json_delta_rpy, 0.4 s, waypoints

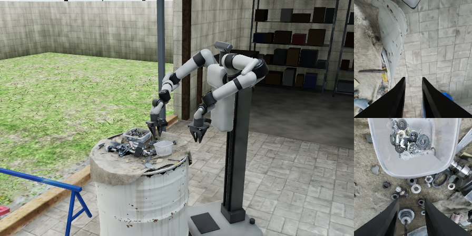R 447 74 96, -3 15 -99, 97 24 1, 33. L 277 294 131, 0 1 -100, -59 81 1, 21. Camera 896 1711 823, -31 -89 -34, -94 33 0

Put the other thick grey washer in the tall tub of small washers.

{"right": {"position": {"x": 1.6, "y": -14.1, "z": -16.3}, "rotation": {"roll": 0.2, "pitch": 0.2, "yaw": -0.7}}, "left": {"position": {"x": 0.1, "y": 0.1, "z": 0.1}, "rotation": {"roll": 0.0, "pitch": 0.1, "yaw": 0.0}}}
